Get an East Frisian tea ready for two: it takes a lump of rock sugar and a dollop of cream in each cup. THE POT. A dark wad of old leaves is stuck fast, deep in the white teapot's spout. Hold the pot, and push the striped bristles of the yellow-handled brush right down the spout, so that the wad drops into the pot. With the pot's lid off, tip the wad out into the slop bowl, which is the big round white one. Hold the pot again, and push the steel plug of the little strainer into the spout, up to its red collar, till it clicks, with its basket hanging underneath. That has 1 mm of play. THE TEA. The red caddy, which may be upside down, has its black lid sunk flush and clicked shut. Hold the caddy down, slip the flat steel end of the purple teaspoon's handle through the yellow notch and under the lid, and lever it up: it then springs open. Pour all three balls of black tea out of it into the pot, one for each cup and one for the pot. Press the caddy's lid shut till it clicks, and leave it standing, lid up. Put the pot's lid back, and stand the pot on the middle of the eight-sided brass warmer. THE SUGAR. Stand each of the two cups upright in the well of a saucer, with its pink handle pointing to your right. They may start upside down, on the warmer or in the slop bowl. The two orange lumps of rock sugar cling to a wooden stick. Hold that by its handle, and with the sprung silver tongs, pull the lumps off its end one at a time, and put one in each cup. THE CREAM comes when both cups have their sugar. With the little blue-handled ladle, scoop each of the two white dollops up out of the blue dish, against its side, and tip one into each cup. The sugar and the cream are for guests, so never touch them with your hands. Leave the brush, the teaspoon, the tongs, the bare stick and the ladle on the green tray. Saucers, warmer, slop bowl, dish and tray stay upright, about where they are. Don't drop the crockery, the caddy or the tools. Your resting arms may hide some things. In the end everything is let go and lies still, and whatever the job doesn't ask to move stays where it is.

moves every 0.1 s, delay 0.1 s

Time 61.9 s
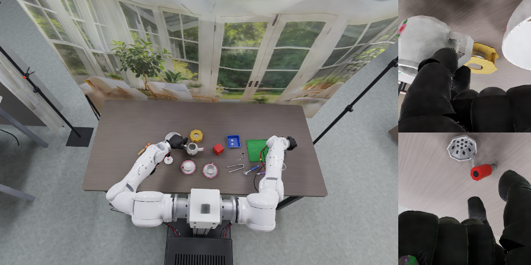C561 R658839419499587550400500498030e598778324 L483830411567573490516499599008e410775313

L502510497498500498495
L501509498
Re495502502 L501505498
Re495502502 L501504498
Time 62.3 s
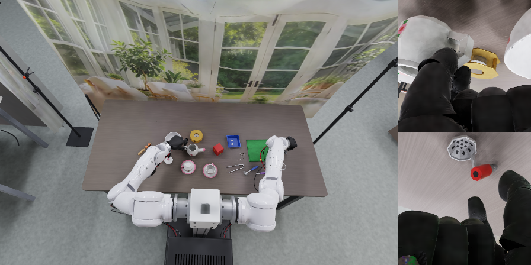C561 R658839419500587550400501498030e598778324 L484832410569572489516500599008e411776313

R498501500 L501503498
L500502498
L500502499
L500502499
L500502498
L500502498
L500502499
L500502499
L500502498
L501501498
hold
L500502499
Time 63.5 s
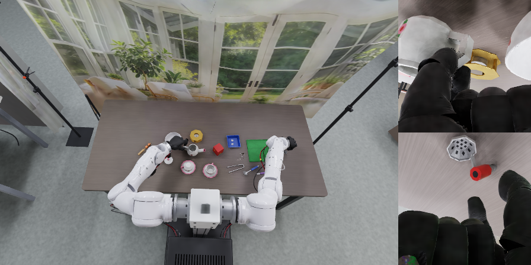C561 R658839419499587550400500498030e597779325 L484833410569572489516500599008e412776313

L499502499
L499502499
L500502499
L500502499
L500502499
L500502499
L500502499
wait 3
R502507501500503500500 L500504499
R504512501500506500500 L499507498
